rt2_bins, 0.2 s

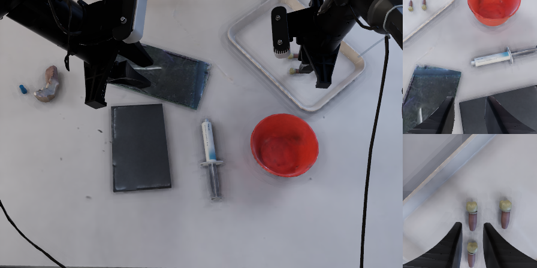R 451 -215 42, 7 4 -100, 100 0 7, 18. L 343 66 160, 2 -63 -78, -99 6 -8, 28. Camera 4 8 704, 41 -5 -91, 2 -100 6

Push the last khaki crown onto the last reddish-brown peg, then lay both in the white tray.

0 125 112 142 129 109 128 211 128 128 128 128 128 128 183
